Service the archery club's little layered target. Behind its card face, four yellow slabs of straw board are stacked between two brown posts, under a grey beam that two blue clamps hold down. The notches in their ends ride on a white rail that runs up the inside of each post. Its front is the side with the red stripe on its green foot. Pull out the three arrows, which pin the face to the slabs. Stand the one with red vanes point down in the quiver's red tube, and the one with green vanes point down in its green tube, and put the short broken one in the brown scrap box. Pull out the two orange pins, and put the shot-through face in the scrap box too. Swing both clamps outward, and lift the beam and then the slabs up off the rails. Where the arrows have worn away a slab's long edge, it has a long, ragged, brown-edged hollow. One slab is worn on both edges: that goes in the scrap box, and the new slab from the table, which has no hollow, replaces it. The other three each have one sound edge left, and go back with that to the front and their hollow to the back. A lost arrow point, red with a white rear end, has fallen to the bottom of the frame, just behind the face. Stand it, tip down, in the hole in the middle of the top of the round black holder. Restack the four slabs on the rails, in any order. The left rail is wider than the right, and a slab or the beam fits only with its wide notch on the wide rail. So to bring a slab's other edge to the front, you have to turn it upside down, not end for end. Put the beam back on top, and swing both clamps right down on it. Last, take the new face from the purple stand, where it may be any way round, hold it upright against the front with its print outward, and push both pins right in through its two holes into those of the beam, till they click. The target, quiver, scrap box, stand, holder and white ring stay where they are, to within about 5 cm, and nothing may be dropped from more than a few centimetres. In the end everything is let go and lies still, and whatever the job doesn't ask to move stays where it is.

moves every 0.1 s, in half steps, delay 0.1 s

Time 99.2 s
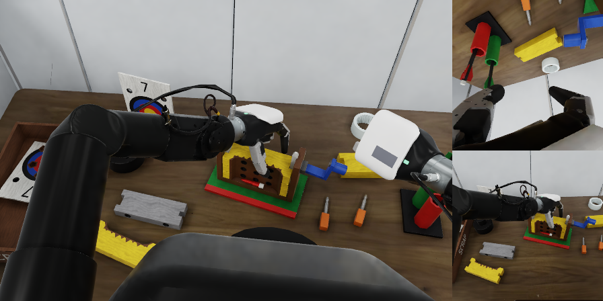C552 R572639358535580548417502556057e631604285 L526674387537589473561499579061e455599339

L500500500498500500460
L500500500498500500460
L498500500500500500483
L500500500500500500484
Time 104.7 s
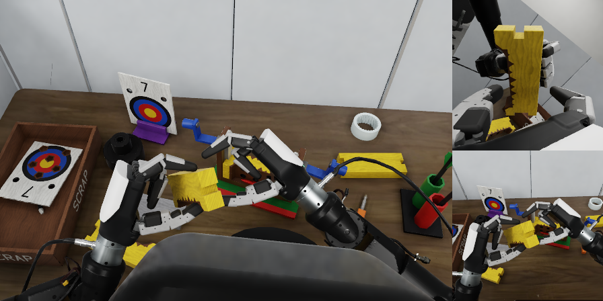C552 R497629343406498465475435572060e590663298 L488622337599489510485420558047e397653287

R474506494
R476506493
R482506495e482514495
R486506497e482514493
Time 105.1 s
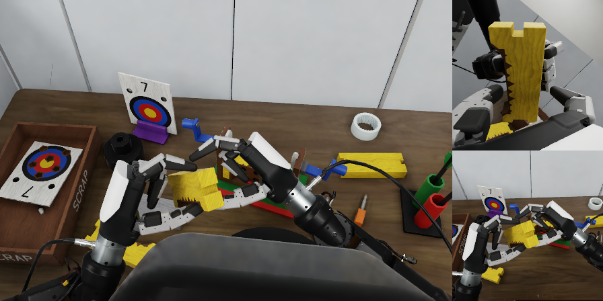C552 R493629342407497464475434571060e587665299 L488622337599489510485420558047e397653287

R486506497
R484508497
R482508495
R482508495
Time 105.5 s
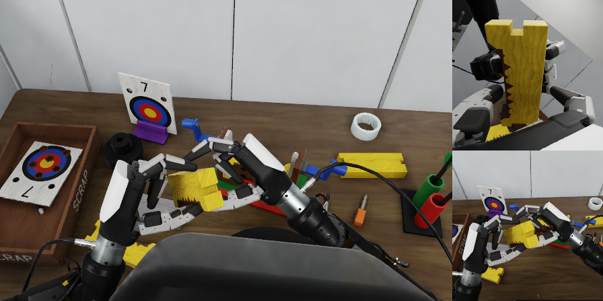C552 R490629341407496464475434571060e583667298 L488622337599489510485420558047e397653287

R488508497
R492506498
R496506500
R498506500
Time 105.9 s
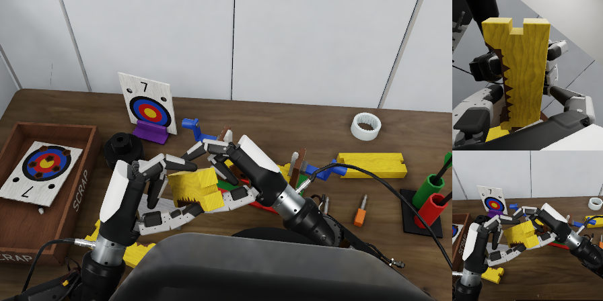C552 R489630341407497464475434571060e582667298 L488622337599489510485420558047e397653287

R498506500
R498506500
R498504500
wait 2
R500500500500500500461
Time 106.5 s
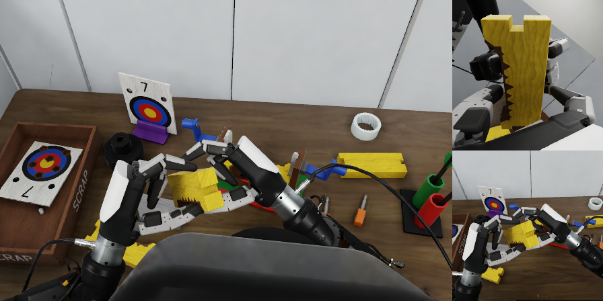C552 R488630341407497464475435572060e582667298 L488622337599489510485420558047e397653287

R500500500500500500461
R500500500500500500483
R500498500500500500487
R500498500500500500487
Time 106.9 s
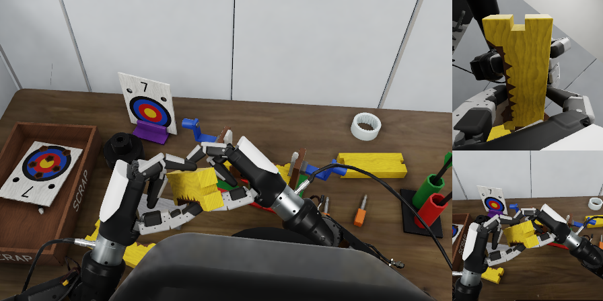C552 R488630341407497464474435571043e582667298 L488622337599489510485419557047e397653287

R500500500500500500487
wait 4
L500500500500500500527
L500500500500500500527
L500500500500500500516
L500500502500500500506
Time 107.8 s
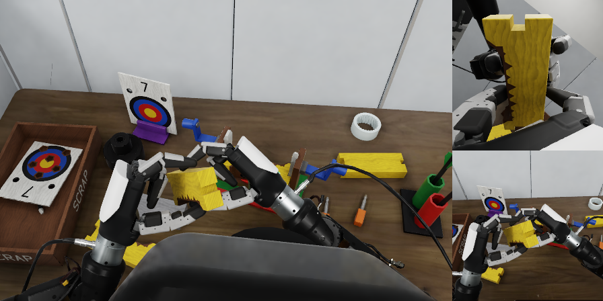C552 R488631341407498465474435572043e582667298 L488622337599489510485419557059e397653287

hold
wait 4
L469500492
L441500484
R507512492505502484490 L422512507500488500500e460484440
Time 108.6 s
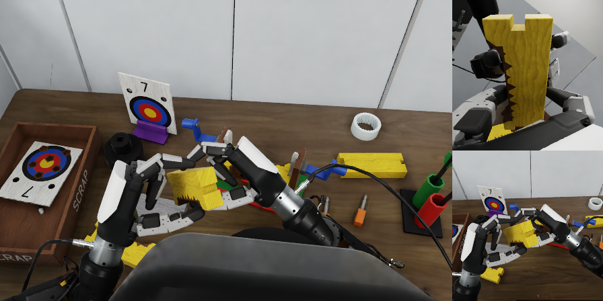C552 R488631341407498465474435572043e582667298 L488622336599488508485419557060e397653286

R513526485510502469490 L422524529500478500500e478502439
R519532481514502461490 L431538558500468500500
R519530479514502461490 L438544576500466502500
R517532475519502457490 L441546586500464502500
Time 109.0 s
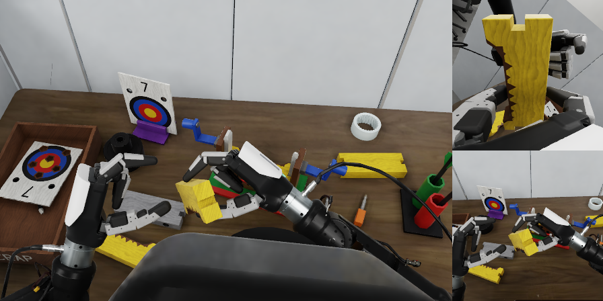C552 R490636339407517467464437569043e589663299 L472626342597488521478419554060e392652277

R514538471523500455490 L443544586500466502500e531542488
R502544472529498452490 L443542584498466502500e537546488
R492550474533496450490 L437542582496466498500
R483558479539492450490 L433542578498464498500
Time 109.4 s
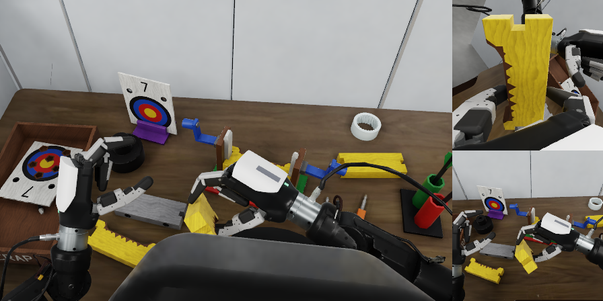C552 R492645335418551474445441559043e596656302 L461633357590489542468418548060e397658276

R477560481543486453490e482476537 L433542578500464498500
R481564485545482455490e480484529 L459526549500478498500e536534500
R483564487546478459490 L485510519500490500500e527528490
R495564486544472461490
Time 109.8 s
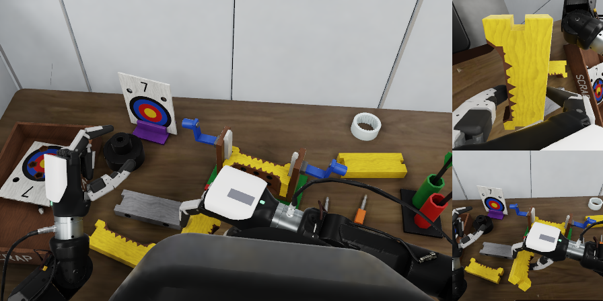C552 R489657332441580490423447535043e594651308 L451640369581489557460419542060e402662277

R505566490544468463490 L496502500
R520564493542462463490
R530562496538460464490
R538552502532460468490e508448528 Le509512491
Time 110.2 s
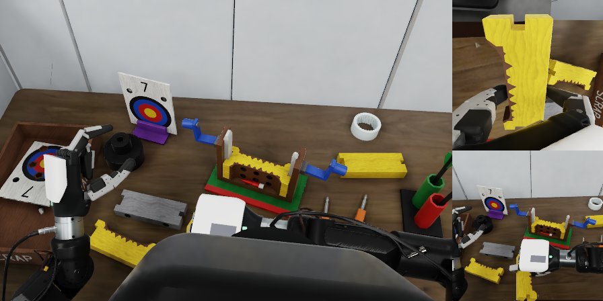C552 R490669329461592502408461505043e594646313 L451639369581488558459419541060e403664276

R540544504528462470490 Le511512491
R540536506522466473490
R536528506517466475490e494424538
R534524506513468475490e487418543
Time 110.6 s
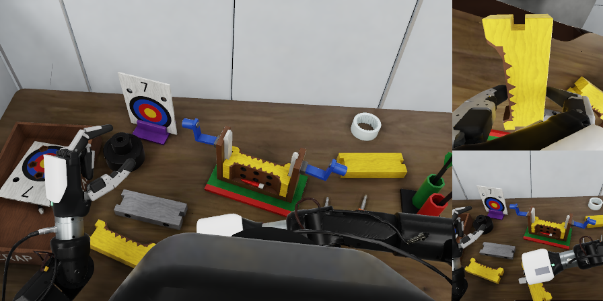C552 R497678328478597513405482474043e595637317 L451640369581489558459419542060e405665276

R535524510515468475490
R527534510511476481490
R514546507505486488490e475476520
R504548502500494494490e475486516
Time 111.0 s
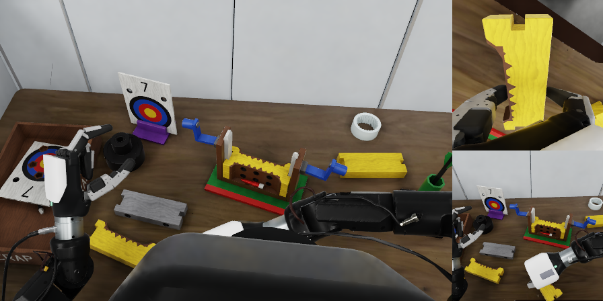C552 R504685329490598517411499454043e592626323 L451639369581488558459419541061e405665275

R500544504
R498524506
R496508504e494496504
R496498502e498492504
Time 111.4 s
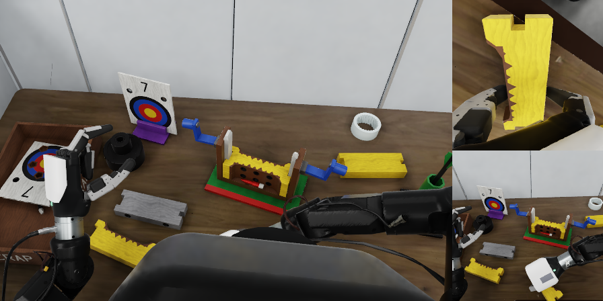C552 R505692329493598517412502452043e589625325 L451639369581489558459419541061e405665275

R496496504
R496494504
R496496504
R496496502
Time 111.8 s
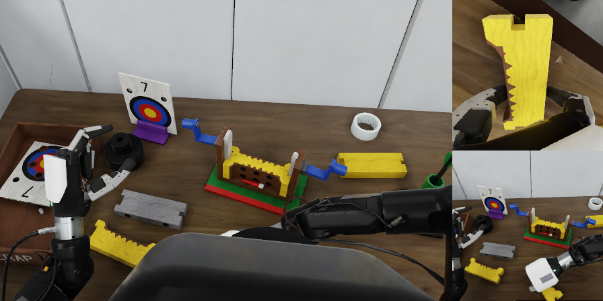C552 R505692329493598517413502452043e589625325 L451639369581489558459419541061e405665275

hold
hold
hold
hold
R500500500500500500530 L519508481507506514490
